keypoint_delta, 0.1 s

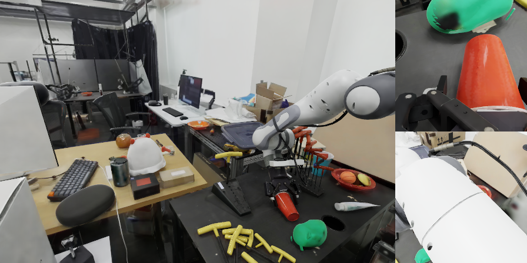R 376 577 637, 9 67 -73, -99 2 -11, 87. Camera 611, 0 36 93, 100 -1 0

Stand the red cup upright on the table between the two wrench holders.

R502495490491505500491499504
